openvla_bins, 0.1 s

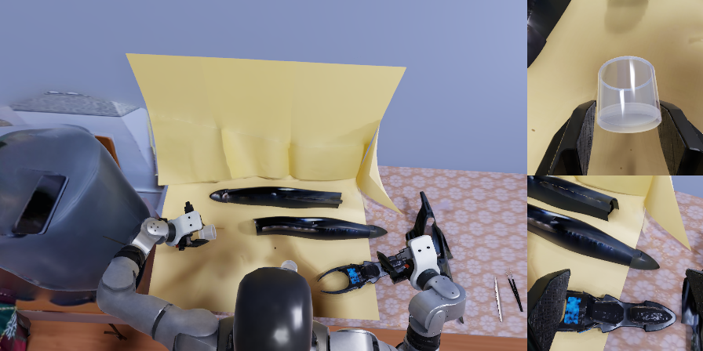R 307 170 888, -28 -41 87, 94 -28 17, 82. L -160 157 1036, 65 13 74, 28 87 -40, 41. Camera 1053, 1 -44 -90

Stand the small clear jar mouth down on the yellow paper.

128 128 128 128 128 128 255 129 127 128 125 121 141 86
